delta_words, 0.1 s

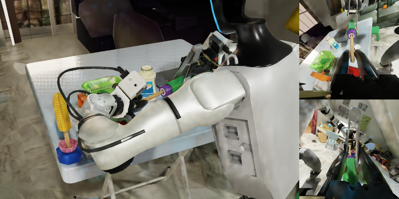R 106 374 852, -74 -1 -68, -61 -42 67, 34. L -20 429 768, 56 33 76, 64 42 -65, 9. Camera 571, 0 48 87, 100 0 0

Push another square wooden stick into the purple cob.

R right 0 close 34 L right 2 down 1 away 1 tipaway 0 close 9
